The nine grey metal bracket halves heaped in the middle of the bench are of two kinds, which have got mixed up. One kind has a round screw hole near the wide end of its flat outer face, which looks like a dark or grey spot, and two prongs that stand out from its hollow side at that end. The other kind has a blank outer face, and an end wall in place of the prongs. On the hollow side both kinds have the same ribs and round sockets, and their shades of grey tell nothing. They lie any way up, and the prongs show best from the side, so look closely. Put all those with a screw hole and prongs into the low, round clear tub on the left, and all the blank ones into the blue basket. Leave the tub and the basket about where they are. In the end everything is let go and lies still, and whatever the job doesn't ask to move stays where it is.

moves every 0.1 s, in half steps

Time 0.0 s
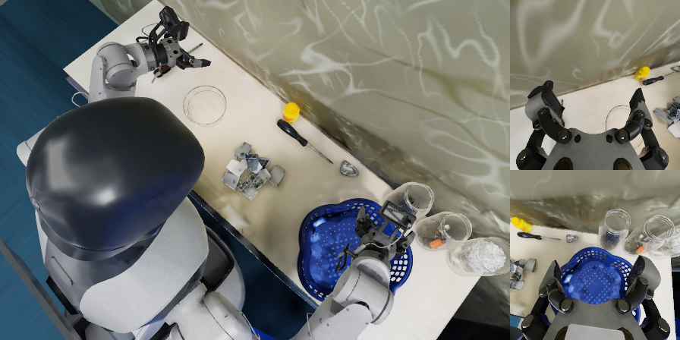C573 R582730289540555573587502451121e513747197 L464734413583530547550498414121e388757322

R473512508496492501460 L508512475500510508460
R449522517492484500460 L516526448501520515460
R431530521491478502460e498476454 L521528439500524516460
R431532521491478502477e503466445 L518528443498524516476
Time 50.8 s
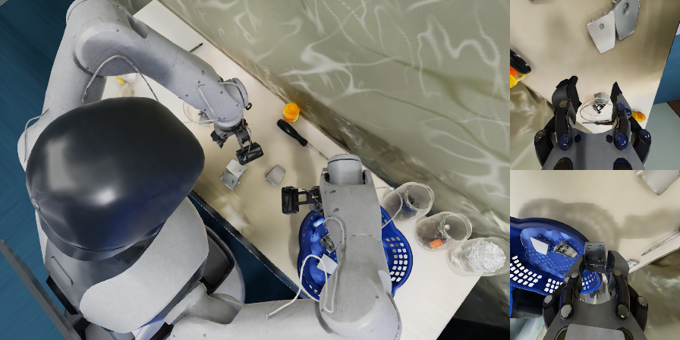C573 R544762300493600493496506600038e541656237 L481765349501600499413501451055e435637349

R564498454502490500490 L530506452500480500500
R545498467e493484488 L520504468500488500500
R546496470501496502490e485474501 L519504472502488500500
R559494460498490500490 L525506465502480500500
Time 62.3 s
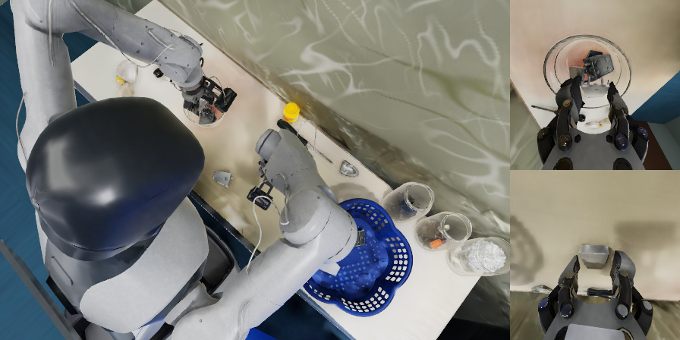C573 R513784325504600496417505555058e527665272 L456771381506600498453501412043e399649376

hold
hold
hold
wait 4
R500500500500500500460 L500500500500500500514
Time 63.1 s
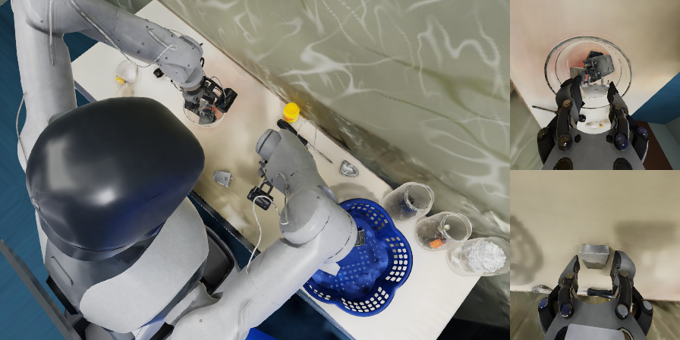C573 R513784325504600497417505555052e527665272 L456771381506600498453501412043e400650376

R500500500500500500460 L500500500500500500512
R500500500500500500460 L500500500500500500510
R500500500500500500461
R500500500500500500461
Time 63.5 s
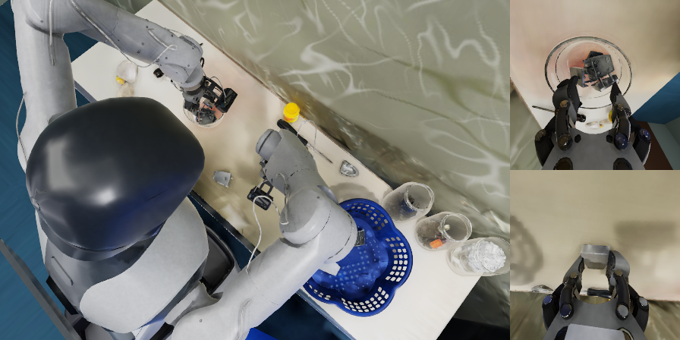C573 R513784325504600497417505555041e527665272 L456771381506600498453501412053e399649376

R500500500500500500461
hold
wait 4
R500472500 L502474492
R500444498 L503448486501498502500
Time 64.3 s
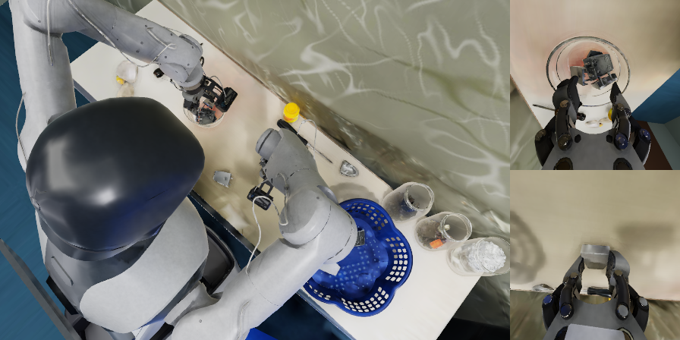C573 R513781325504600496416506554041e527663271 L456768380506600499453501411053e399648375

R511428490502508500490 L513454462
R521428480501514502490 L520474441502498500500
R524432475500516502490 L517488430500496502500e516492493
R531444464500518502490 L519496428e521498497
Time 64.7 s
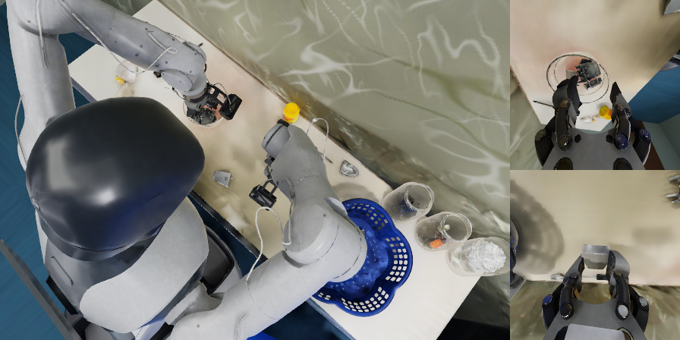C573 R516768321503600496421505562041e528655263 L460763370505600500457502410053e401644372

R538458453500518502490 L522502425500498502500
R546464445498518501490 L518506424499498504500
R546472443500518502490 L516508426499498504500
R546480443500518502490 L516510426501498504500
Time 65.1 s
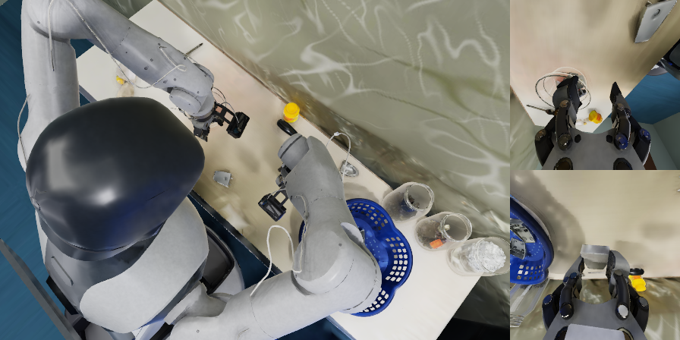C573 R525762311501600495429504570041e531650252 L465764356504600501460502409053e409644371

R547486441500518502490 L516510424501498504500e546514498
R529490464500512502490 L509506453e524514504
R530492462500512502490e499486471 L510508451
R536494451498514501490e500486463 L514510440499498504500
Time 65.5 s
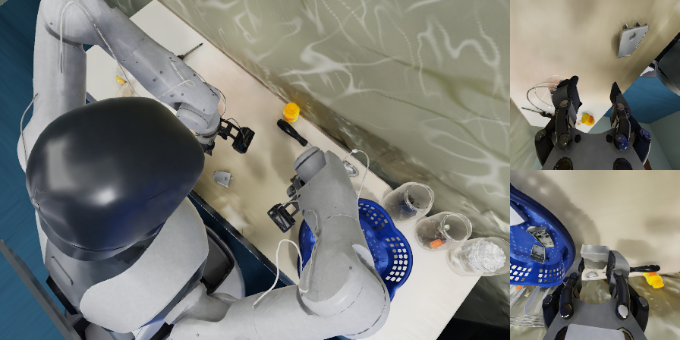C573 R531761302499600494436504577041e533648244 L468765345503600502461503408053e416645370

R549494440498518500490 L518512424499498504500
R529496464500510502490 L509508455
R527498463500510502490 L508510459500500502500e529518501
R536498453500514502490 L512518447500496502500e542526498
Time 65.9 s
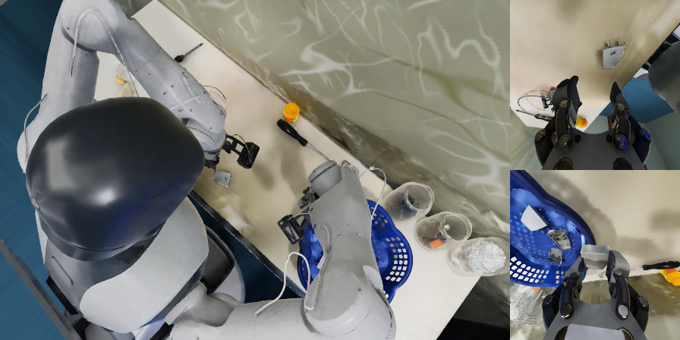C573 R538761294498600493442504582041e534647237 L471768335501600502463503407053e424648368

R547498441500518502490 L517522430
R527498463500512502490 L510514457
R527498463500512502490 L506514477500500502500
R536498453500514502490 L506520485
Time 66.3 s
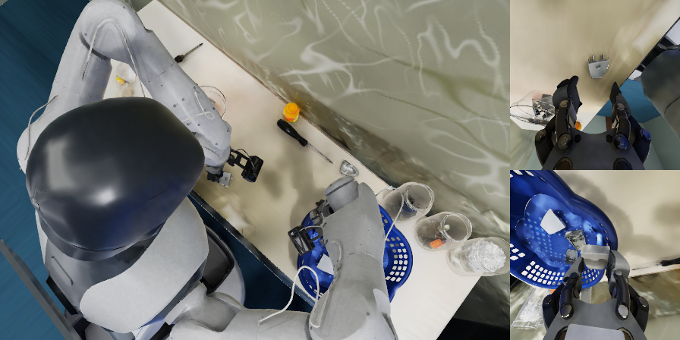C573 R545760285496600493450505587041e535647230 L473771327500600502464502407053e432651366

R547500441500518502490 L505526479500498502500
R527498465500512502490 L501516486
R529498466500512502490 L499506494
R538498453500514502490
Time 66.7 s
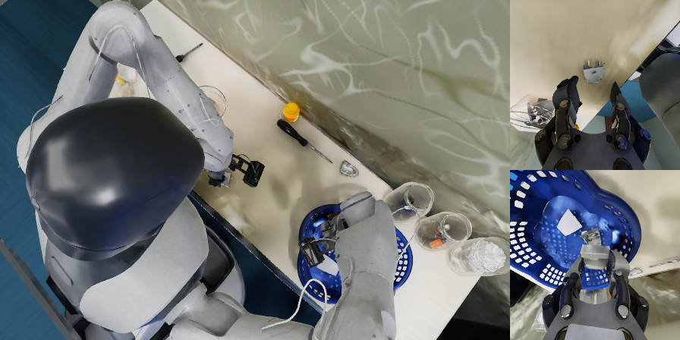C573 R552761276494599492458505591041e536647223 L474774325500600502465502407053e435654365

R549500442500518502490
R529498466502512500490
R525506471502510500490
R526514469500510502490
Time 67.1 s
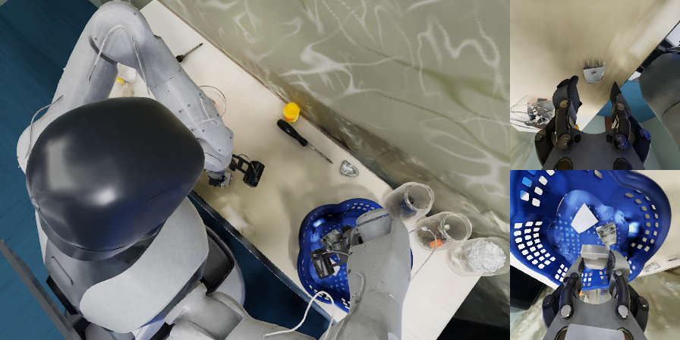C573 R558761268493599493466505594041e536648218 L474774325500600502465502406053e435654365

R529516466498512501490
R523514473500510502490
R518512477500508502490
R510514482500506502490
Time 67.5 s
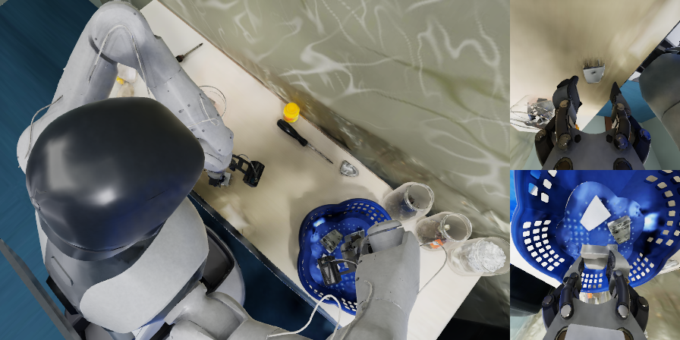C573 R563764263492599492472505596041e537650216 L474774325500600502465502406053e435654365

R505516489500504500490
R504516493500504500490
R503514495
R503512495500504502490
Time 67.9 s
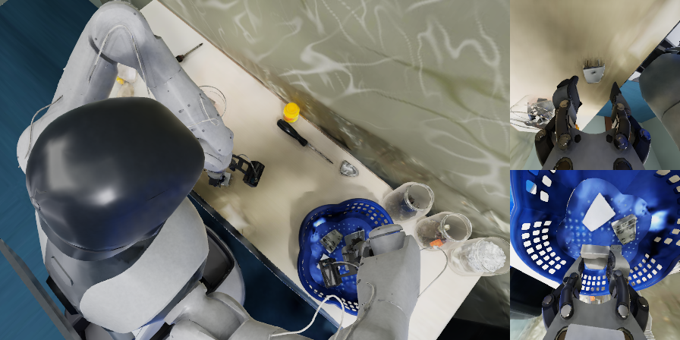C573 R564766262492599492473505596041e538651216 L474774325500600502465502406053e435654365

R503512495
R503512495500504500490
R501508496
R499504498
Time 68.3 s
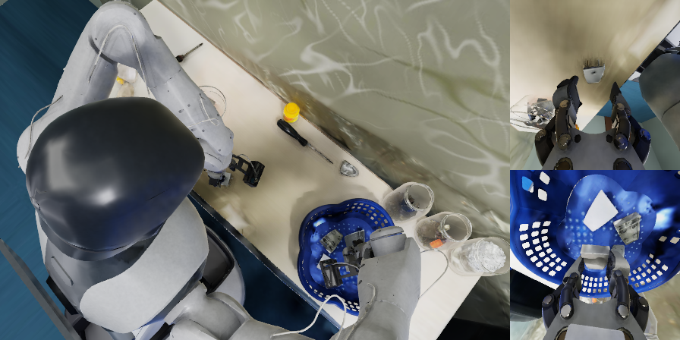C573 R565768261492599492475505597041e539653216 L474774325500600502465502406053e435654365

hold
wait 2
R498520500 L499514504
R498534500 L501526506
R498528500 L498522508
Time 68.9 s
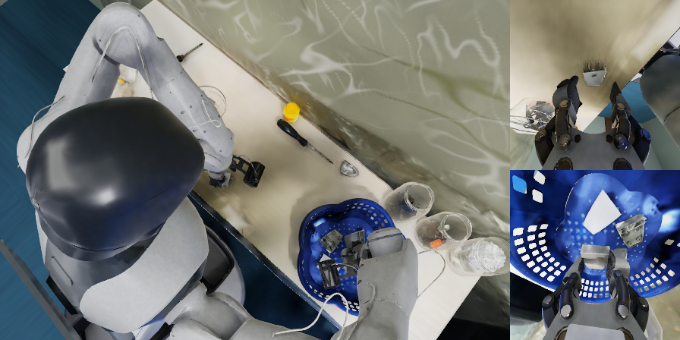C573 R564772261491599492475506597041e540655216 L474776325500600502465501406053e436655366

R500522502 L499520504
R501522502 L499522504
R500524502 L497522503
R500520502 L497518503
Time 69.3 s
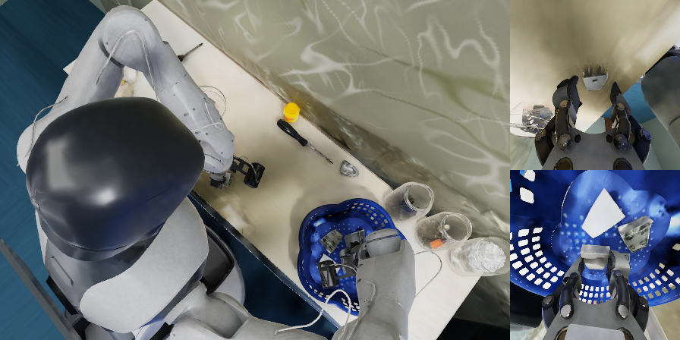C573 R564777261491599492475506597041e542657217 L474780325500600502465501406053e438658366

R500516502 L499514504
R501508502 L499510504
R501508502 L499510504
R501510504 L498512501
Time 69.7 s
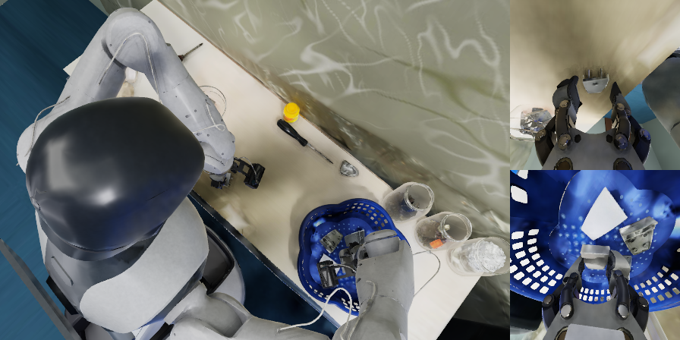C573 R564779261491599492475506597041e543659218 L474782326500600502465501406053e439659366

R499512504 L498514501
R500512502 L498512501
R501506502 L499508504
L499504504
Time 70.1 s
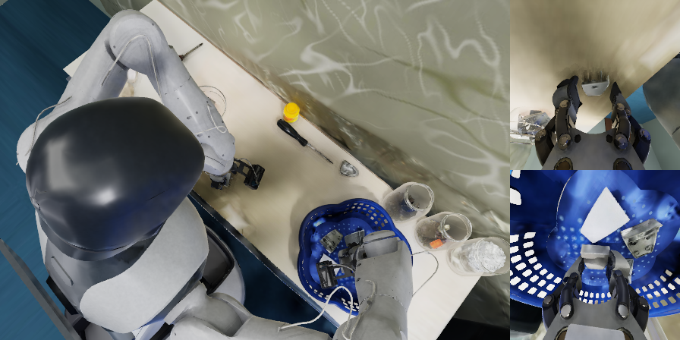C573 R564781261491599492476506597041e543660218 L474784326500600502465501406053e439661366

R501498504
hold
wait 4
R502500500502500500518 L500500500500500500460
R502500500502500500518 L500500500500500500460
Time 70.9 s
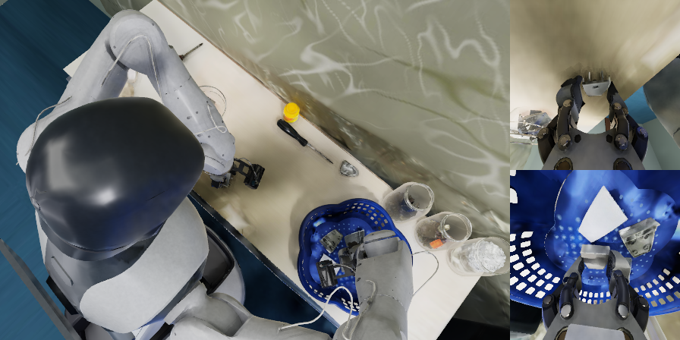C573 R564781261491599493475505597047e543660218 L474784326500600502465502406040e440661366

R500500498500502500515 L500500500500500500460
L500500500500500500463
L500500500500500500463
L500500500500500500463
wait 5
R500476500 L500472500
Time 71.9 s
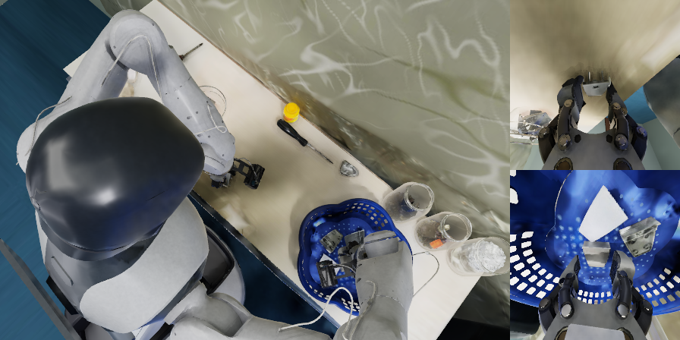C573 R564780261491599493476505597057e543659218 L474783326499600502465502406038e438659366

R500452500 L500446500
R503424503 L498424524
R503410503 L493416548499502496490
R505428503 L491436566e415466531
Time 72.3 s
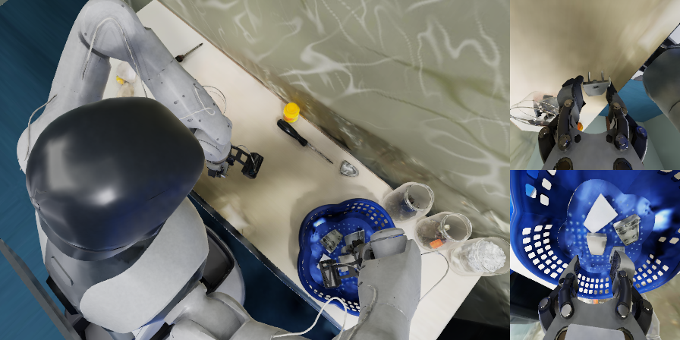C573 R564766261490599493476505597057e538652214 L473770332501600501463501407038e429651368

R505452503 L486460569e422486533
R502468499 L485476564499498498490
R502482500 L486482567
R502494500 L483486572499498498490
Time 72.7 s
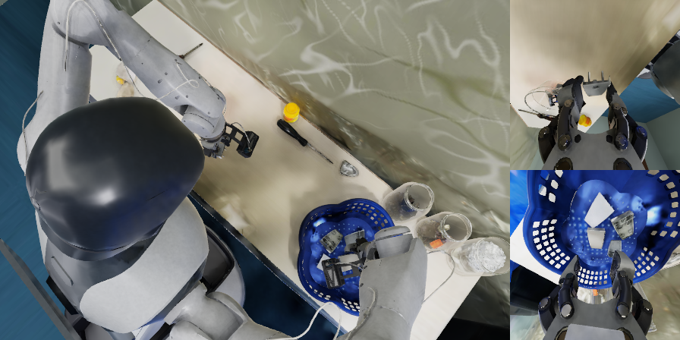C573 R565761261491599493476504597057e536649213 L470765345502600500463501407038e415650373

L485488572
L486492575501496496490
L486496575e444516520
L485496572e446520520
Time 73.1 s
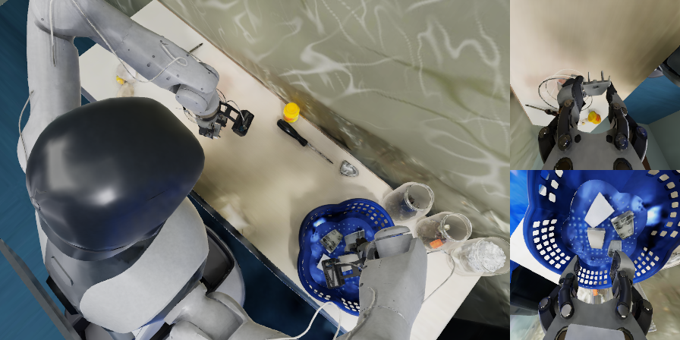C573 R565761261491599493476505597057e536649213 L467764360504600501463502407038e405651376

L487498565499498498490
L489500555
L491498547
L495498538
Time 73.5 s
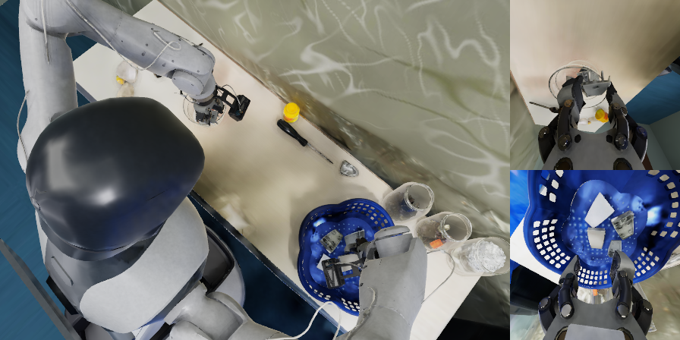C573 R565761261491599493476505597057e536649213 L465764370504600500463501407038e399653378

L495498532499498498490
L496498518e482510506
L498498516
L499498514
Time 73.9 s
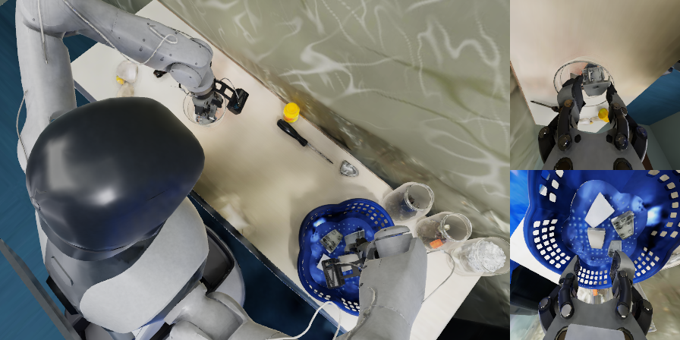C573 R565761261491599493476505597057e536649213 L464764374505600499464501407038e397654379

L498498516
L497500514
L497500514
L497500514
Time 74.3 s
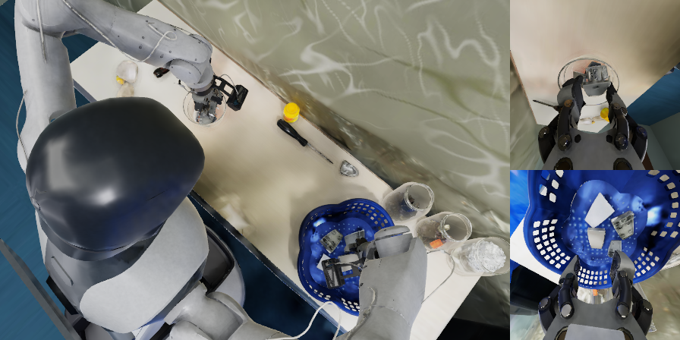C573 R565761261491599493476505597057e536649213 L464764376505600499464501407038e396655379

L497500514
L496500507
hold
hold
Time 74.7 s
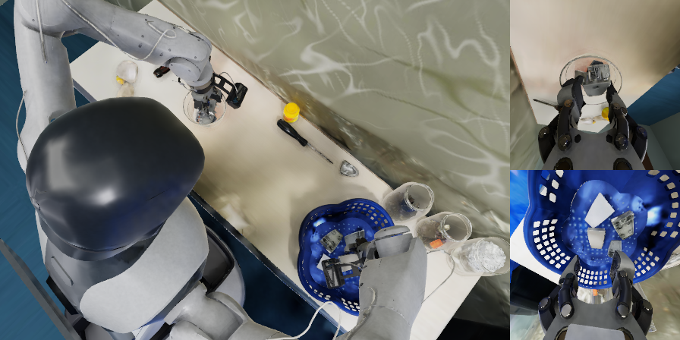C573 R565761261491599493476505597057e536649213 L464764378505600499464501407038e396655379

hold
L500512500
L502522500
L502518500
L502516500
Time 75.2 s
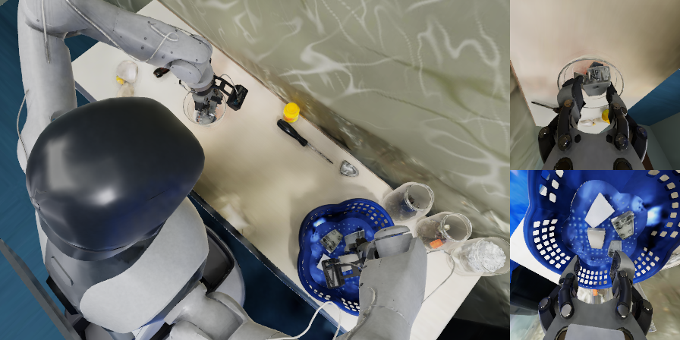C573 R565761261491599493476505597057e536649213 L464767378505600499464501407038e397656380

L502516500
L500516498
L502516500
L502510500
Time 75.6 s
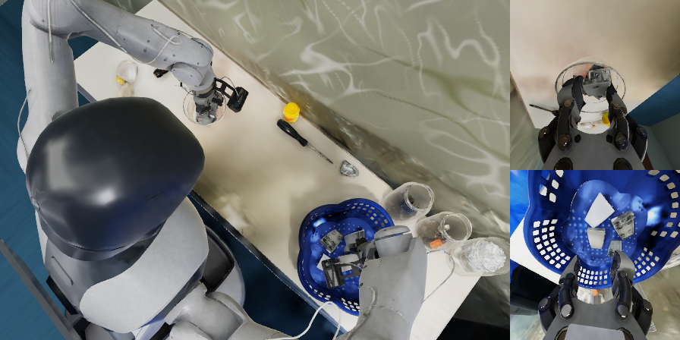C573 R565761261491599493476505597057e536649213 L464770378505600499464501407038e398658380

L502510500
L502512500
L500510500e497510503
L500504500e495508503
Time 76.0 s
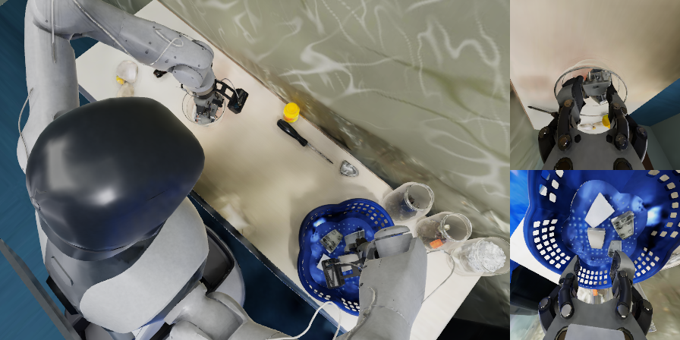C573 R565761261491599493476505597057e536649213 L464772378505600499464501407038e399659381

hold
hold
hold
L502500500500500498514
L502500500500500498512
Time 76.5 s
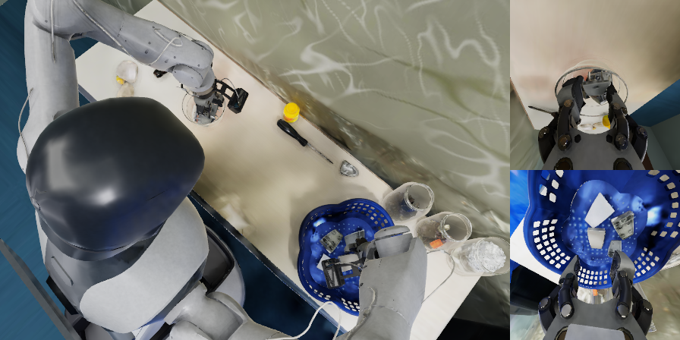C573 R565761261491599493476505597057e536649213 L464772378505600499464501407039e398659381

L500500498500500498510
hold
hold
hold
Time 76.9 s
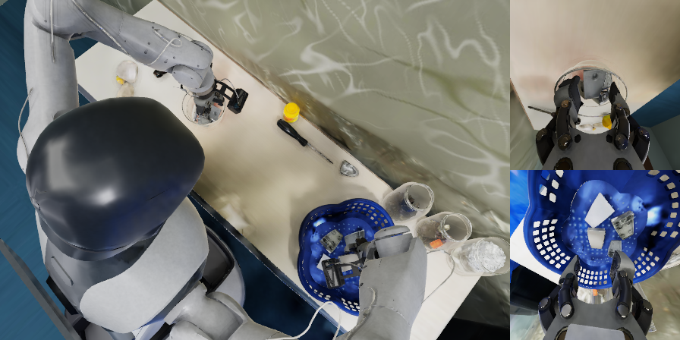C573 R565761261491599493476505597057e536649213 L464772378506600500464502407048e398659381

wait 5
L500478500
L500456500
L502448500
L504452501
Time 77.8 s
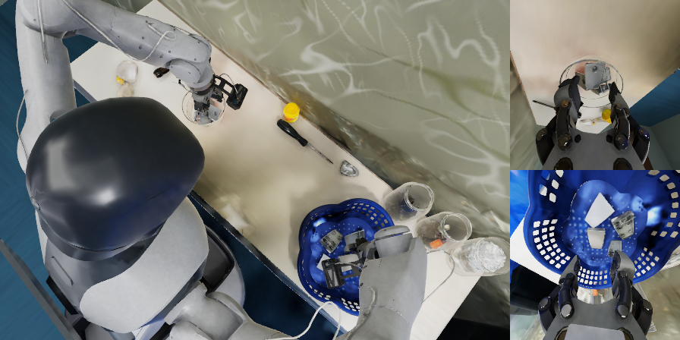C573 R565761261491599493476505597057e536649213 L464764378506600500464502407048e395657380

L504472501
L502490500
hold
hold
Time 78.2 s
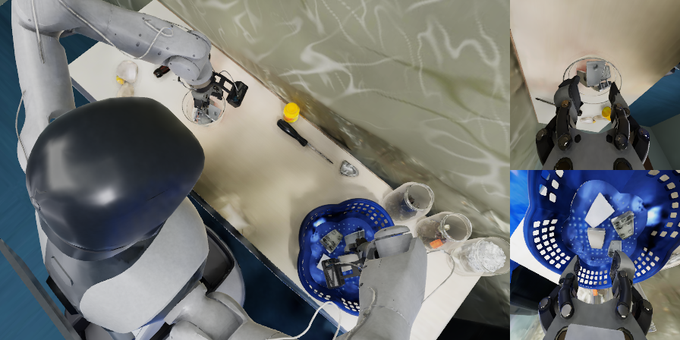C573 R565761261491599493476505597057e536649213 L464762378507600500464502407048e394656379

hold
hold
hold
hold
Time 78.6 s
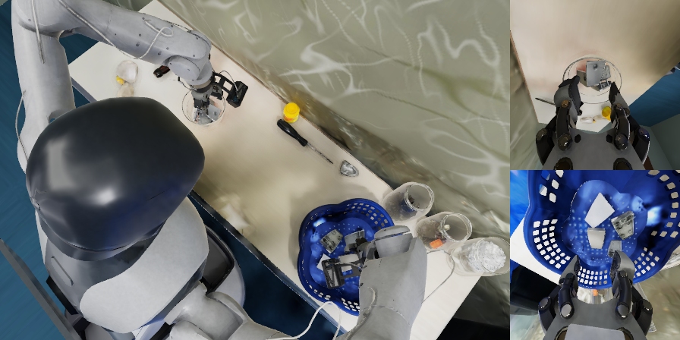C573 R565761261491599493476505597057e536649213 L464762378506600500464502407048e394656379

hold
hold
hold
hold
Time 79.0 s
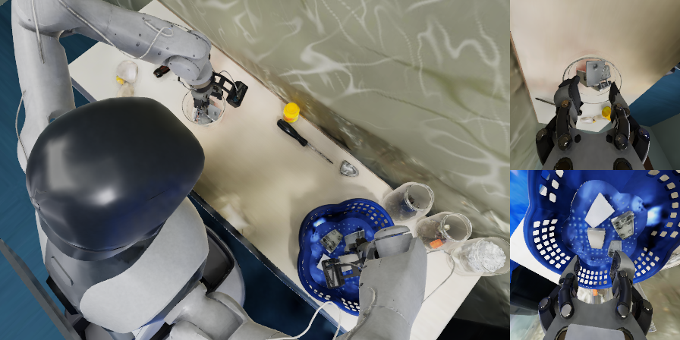C573 R565761261491599493476505597057e536649213 L464762378506600500464502407048e394656379

hold
hold
hold
hold
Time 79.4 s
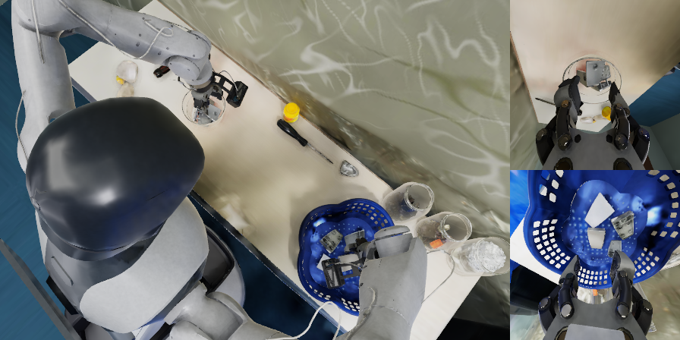C573 R565761261491599493476505597057e536649213 L464762378506600500464502407048e394656379

done
